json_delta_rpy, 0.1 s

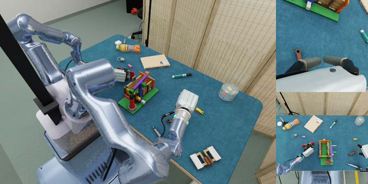R 377 -322 165, 28 50 -82, 89 18 42, 3, tips -6 82 130, -4 111 136, -12 86 85, -30 85 81, -49 91 78. L 433 136 27, 82 24 -52, 28 -96 0, 33, tips -8 67 135, -6 123 142, 5 86 86, 23 87 81, 41 93 79. Camera -130 -521 780, 49 47 -73, 68 -73 0

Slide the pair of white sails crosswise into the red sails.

{"right": {"grip": 0.02}, "left": {"position": {"x": -0.1, "y": 0.4, "z": -0.3}, "grip": 0.39}}
